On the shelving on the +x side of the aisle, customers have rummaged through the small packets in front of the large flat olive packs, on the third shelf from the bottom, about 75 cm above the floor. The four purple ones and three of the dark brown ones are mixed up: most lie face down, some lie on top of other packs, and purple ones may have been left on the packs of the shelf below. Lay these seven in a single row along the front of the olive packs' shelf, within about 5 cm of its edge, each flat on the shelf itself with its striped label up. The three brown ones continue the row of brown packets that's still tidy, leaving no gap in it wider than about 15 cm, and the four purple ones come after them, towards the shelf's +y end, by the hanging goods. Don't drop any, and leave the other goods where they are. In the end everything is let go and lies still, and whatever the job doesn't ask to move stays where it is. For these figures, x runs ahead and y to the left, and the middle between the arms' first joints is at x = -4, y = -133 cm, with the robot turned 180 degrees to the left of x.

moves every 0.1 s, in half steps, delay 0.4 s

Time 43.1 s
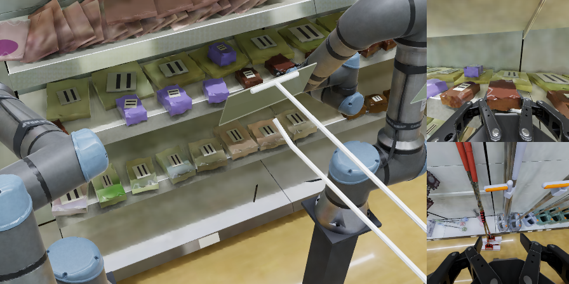C543 R452689317519587455408500461088 L560758620448514584585500553066

L508488505502506502490
L504494502
L502496500
hold
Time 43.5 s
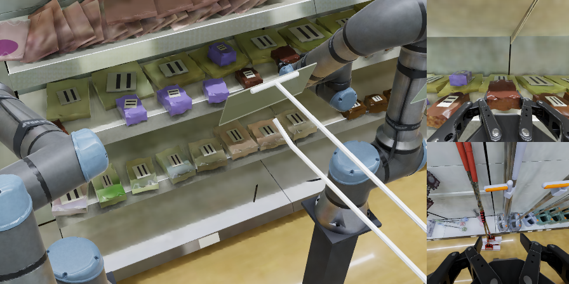C543 R452689317519587455408500461088 L564753623459515590591500542066

hold
hold
L502500500519494459490
L502500500536488418490
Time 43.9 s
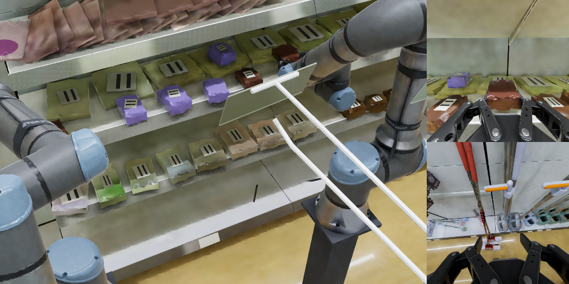C543 R452689317519587455408500461088 L564753623459514590591500541066

L502500500554482379490
L502500500564478356490
L500498500571476342490
L500498500573476336490
L500498502575474333490
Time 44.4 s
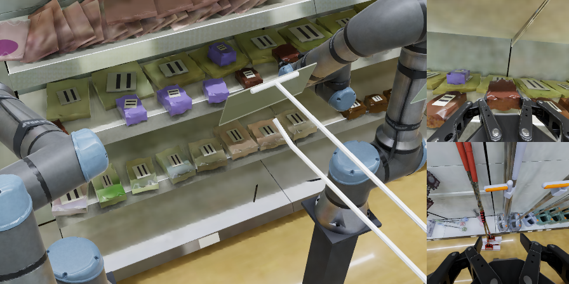C543 R452689317519587455408500461088 L564753623459514590585470543066

L500498502578474329490
L500500502580472325490
L500498502580472321490
L500498502582472317490
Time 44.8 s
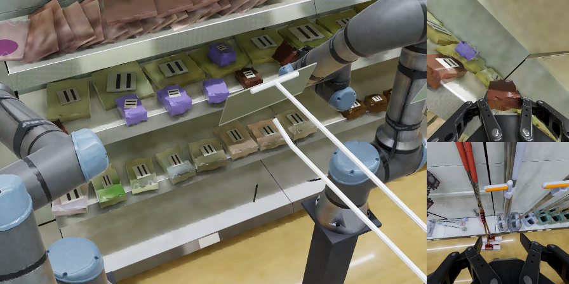C543 R452689317519587455408500461088 L564753623459514590551421535066

L500498500585472313490
L500498500585470309490
L500498500587470305490
L500500500589470301490
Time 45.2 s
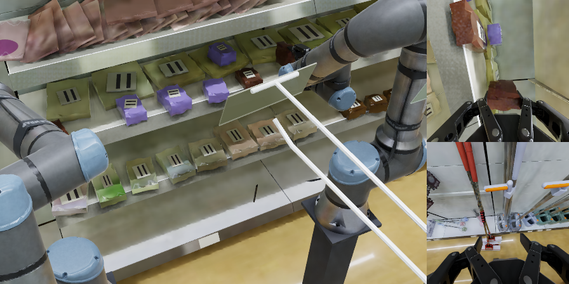C543 R452689317519587455408500461088 L564753623459514590488401510066

L500500500590468300490
L500512500585480339490
L500522500580488381490
L500528500569492420490
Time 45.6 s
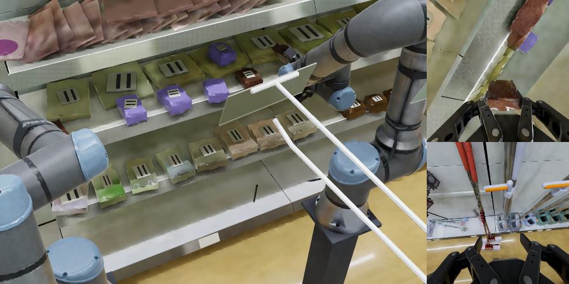C543 R452689317519587455408500461088 L564753623460514590427436477066

L500536500561498460490
L500540498553500489490
L500536498544500503490
L502540496532500506490
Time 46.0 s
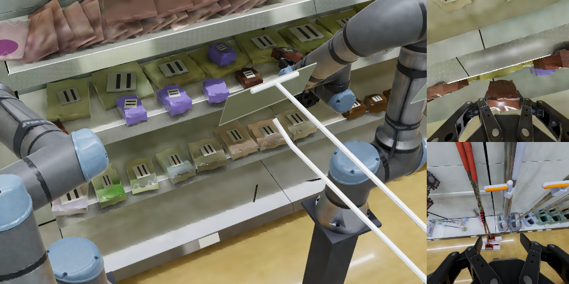C543 R452689317519587455408500461088 L564754623459508591409486461066

L502542496520500505490
L502534496510500503490
L502524498504500502522
L502514498502500500522
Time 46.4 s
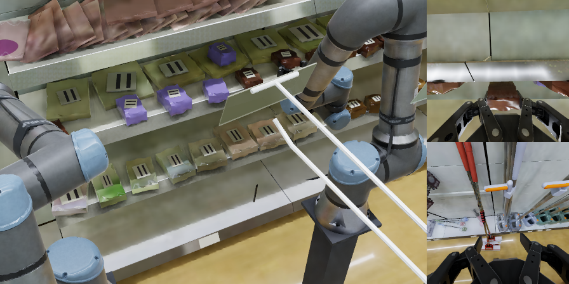C543 R452689317519587455408500461088 L564759623459490591409499459066

L500508500500500500522
L500506500500500500522
L500504500500500500519
hold
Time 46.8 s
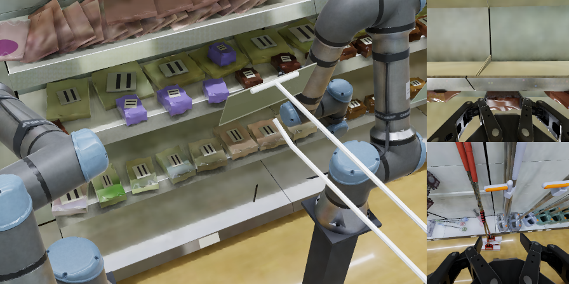C543 R452689317519587455408500461088 L564762623459486590409500459066

hold
hold
hold
hold
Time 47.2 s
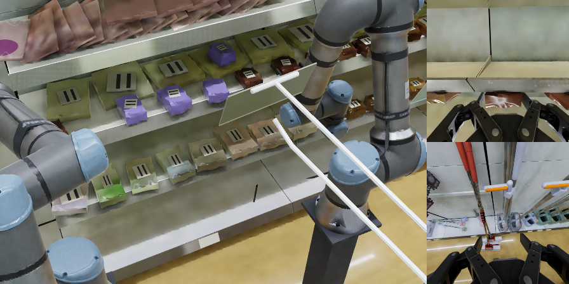C543 R452689317519587455408500461088 L564762623459486590409500459087

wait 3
L514476467486500493500
L528452436471500486500
L542428407457500481500
L552414385449500477500
L542432405438502524500
L533452428433508574500
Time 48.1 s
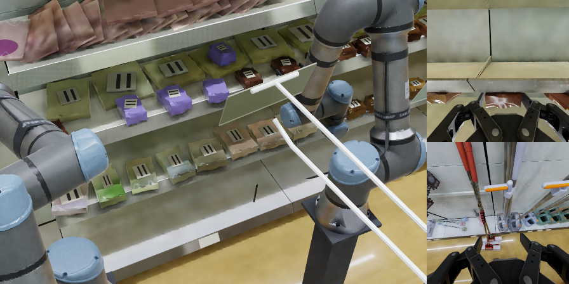C543 R452689317519587455408500461088 L565760620459492591409500459087

L519470455426514619500
L512482477424520649500
L505490488423524665500
L502492496420526673500
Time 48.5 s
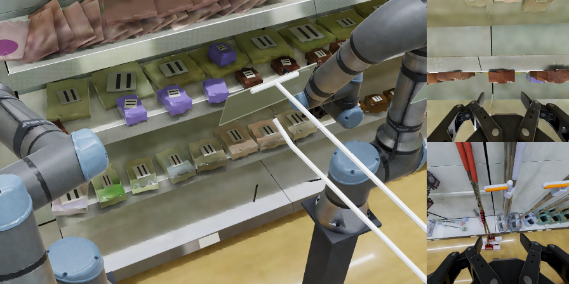C543 R452689317519587455408500461088 L570753610459510591409491460087

L500494498420528681500
L500496500417528687500
L500496500415530693500
L500496500411530699500
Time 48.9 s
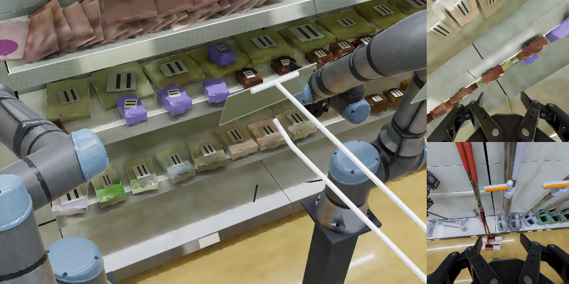C543 R452689317519587455408500461088 L571751607459514590430432479087

L500496500408532704500
L500498500406532710500
L500498500422526673500
L500498500439522636500
